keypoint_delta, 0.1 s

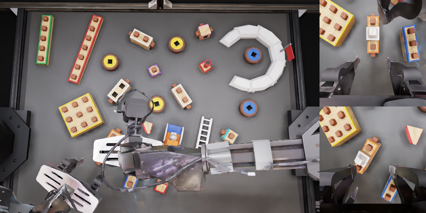R -97 611 -15, -32 93 15, 94 33 -2, 56. L -178 635 -71, 15 95 28, 86 1 -51, 55. Camera 712, 0 99 14, 100 0 0

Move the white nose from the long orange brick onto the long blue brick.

R475499533521516477520500437 L500500500504500497496500502
